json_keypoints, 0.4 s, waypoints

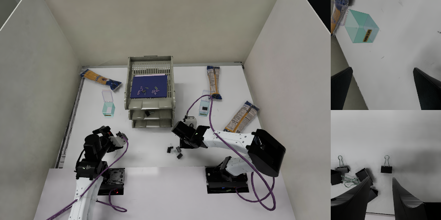R 156 -108 45, 42 10 -90, -1 -99 -11, 30. L 208 293 89, 86 -22 -46, -51 -42 -75, 85. Camera -169 -6 968, 50 0 -86, -2 -100 -1
{"right": {"points": [105.3, -119.8, 153.2, 156.0, -83.4, 47.8, 155.7, -133.0, 42.3]}, "left": {"points": [105.2, 319.4, 144.5, 181.4, 271.5, 49.4, 235.1, 315.4, 128.4]}}

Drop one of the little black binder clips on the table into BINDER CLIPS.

{"right": {"points": [104.7, -121.8, 152.7, 155.9, -87.8, 46.7, 154.9, -137.5, 42.0]}, "left": {"points": [105.2, 319.4, 144.6, 181.4, 271.4, 49.5, 235.1, 315.4, 128.5]}}
